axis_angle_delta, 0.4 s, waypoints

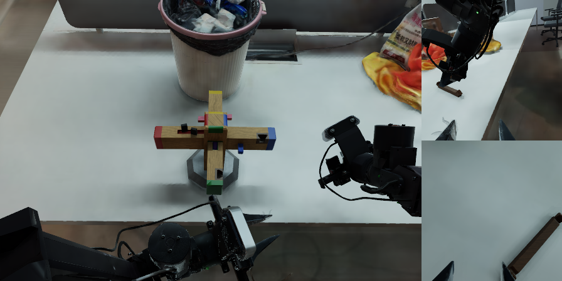R 410 -262 99, 65 19 -74, 45 -88 17, 35. L 214 -89 163, 40 -92 -1, -91 -40 -12, 31. Camera -2 12 716, 58 2 -81, 6 -100 2

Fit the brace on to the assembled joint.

right position: 0.5 -3.3 -2.2; rotation: 0.24 -0.38 -0.90 30.7; gripper: 3.4
left position: 6.7 -5.0 -4.7; rotation: 0.41 -0.88 0.22 30.4; gripper: 3.0
